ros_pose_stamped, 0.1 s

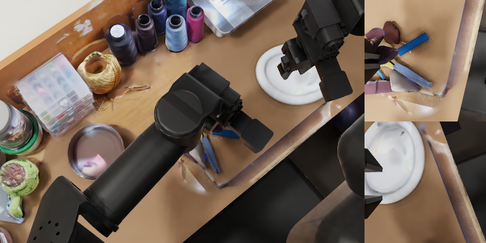R 265 -216 126, -1 0 -100, 35 94 -1, 33. L 293 17 116, -1 0 -100, -21 98 0, 7. Camera 152 205 965, 21 -17 -96, -63 -78 0
right_pose: {position: {x: 0.2652, y: -0.2163, z: 0.1257}, orientation: {x: -0.180, y: -0.984, z: 0.002, w: 0.003}}
right_gripper: {position: 0.0334}
left_pose: {position: {x: 0.2926, y: 0.0173, z: 0.1163}, orientation: {x: 0.104, y: -0.995, z: -0.001, w: 0.004}}
left_gripper: {position: 0.0068}

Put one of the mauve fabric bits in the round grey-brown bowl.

right_pose: {position: {x: 0.2663, y: -0.1902, z: 0.1198}, orientation: {x: -0.115, y: -0.993, z: 0.001, w: -0.002}}
right_gripper: {position: 0.0331}
left_pose: {position: {x: 0.3088, y: 0.0459, z: 0.1240}, orientation: {x: 0.096, y: -0.995, z: -0.001, w: 0.000}}
left_gripper: {position: 0.0000}
